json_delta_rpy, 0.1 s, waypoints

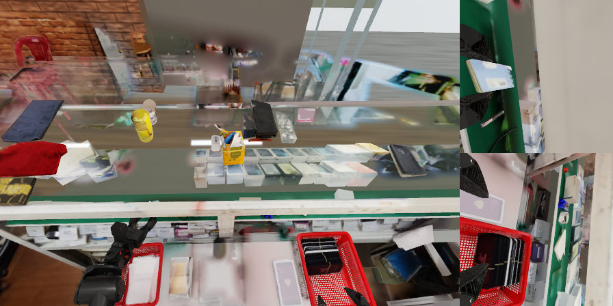R 266 -336 240, 78 21 -59, 26 -97 0, 92. L 549 380 178, 92 -16 -34, -17 -99 0, 44. Camera 145 4 1130, 62 2 -78, 3 -100 0

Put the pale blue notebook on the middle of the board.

{"left": {"position": {"x": -28.5, "y": -8.4, "z": 0.7}, "rotation": {"roll": -0.2, "pitch": -0.1, "yaw": 0.1}, "grip": 0.39}}
